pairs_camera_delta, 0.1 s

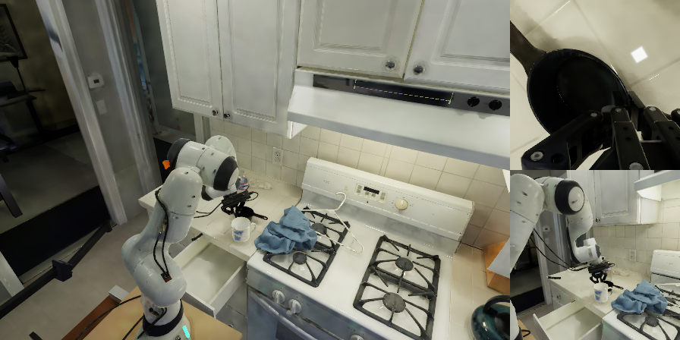R -95 234 1436, 18 81 55, -91 35 -23, 6. Camera 980, 0 -86 -52

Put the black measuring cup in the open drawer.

position x=-18 y=-42 z=-31 rotation rx=+0.2 ry=+1.0 rz=+0.1 grip=-6
